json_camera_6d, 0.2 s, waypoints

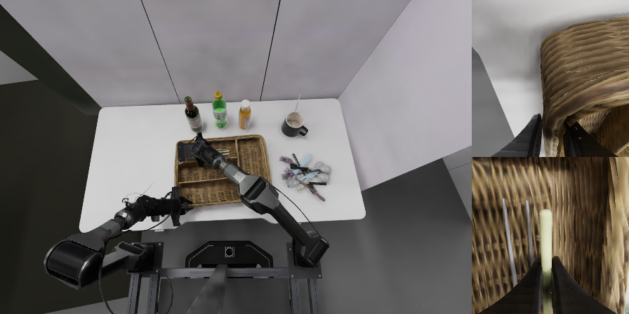R -163 -28 1051, -18 3 98, -5 -100 2, 6. L -187 194 934, 52 14 84, -9 -97 22, 17. Camera 1012, 1 -35 -94
{"right": {"position": [-0.163, -0.028, 1.051], "rotation": [-0.983, 0.049, -0.179, -0.053, -0.998, 0.016], "gripper": 0.006}, "left": {"position": [-0.187, 0.194, 0.934], "rotation": [-0.852, 0.186, 0.489, -0.088, -0.972, 0.216], "gripper": 0.017}}

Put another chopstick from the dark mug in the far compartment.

{"right": {"position": [-0.163, -0.028, 1.051], "rotation": [-0.983, 0.049, -0.179, -0.053, -0.998, 0.016], "gripper": 0.000}, "left": {"position": [-0.187, 0.194, 0.934], "rotation": [-0.852, 0.186, 0.489, -0.088, -0.972, 0.216], "gripper": 0.008}}
